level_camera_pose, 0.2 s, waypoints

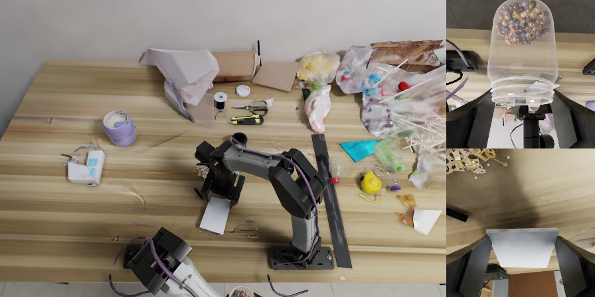R 5 886 348, 1 100 -4, 95 -2 -31, 77. L 64 806 41, -1 96 29, -100 1 -4, 66. Camera 926, 1 84 54, 100 -2 0
R501722337501600496595498469077 L516701260499596529400501496066

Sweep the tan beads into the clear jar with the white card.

R493719336499600496597500476060 L517710258499595530400499499050
